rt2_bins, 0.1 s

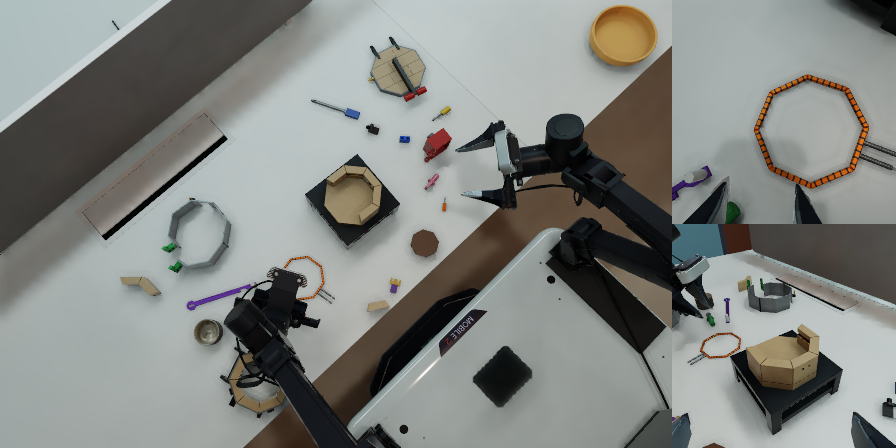R 277 -186 224, 60 76 -25, 78 -63 -1, 88. L 368 232 85, 42 -44 -79, -84 -51 -17, 37. Camera 204 200 1200, 17 -13 -98, -69 -73 -2

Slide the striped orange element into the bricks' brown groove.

0 128 129 128 128 128 128 0 134 125 125 133 134 120 168
